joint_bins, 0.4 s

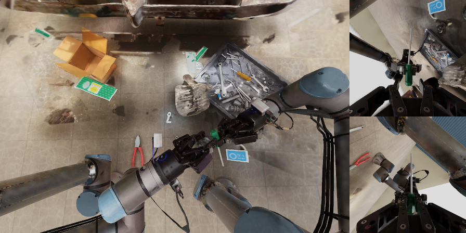R joints 65 -81 97 -9 -58 -130, 305 -172 404, -53 84 10, -47 -39 80, 22. L joints 6 -102 134 -200 -61 -60, 310 -135 425, 57 -80 -17, 39 44 -81, 54. Camera 309 -42 814, 16 3 -99, 5 -100 -2

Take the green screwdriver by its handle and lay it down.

129 127 129 128 129 128 1 129 131 126 127 127 128 160
